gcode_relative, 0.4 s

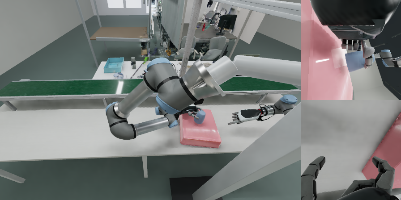R 212 -230 -86, 23 28 -93, -18 95 25, 98, tips 21 77 195, 20 188 193, 5 133 125, -17 130 124, -39 129 119. L 251 77 -4, -83 -56 -4, 56 -83 -4, 69, tips -28 86 200, -29 170 197, -13 128 130, 9 128 128, 31 129 121. Camera -387 545 807, 72 -5 -69, -7 -100 0

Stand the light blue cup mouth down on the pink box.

T1 G91 G1 X0.0 Y0.0 Z0.0 A0.0 B0.0 C0.0 S99.0
T2 G91 G1 X0.4 Y0.9 Z-6.9 A0.0 B0.2 C0.1 S44.8
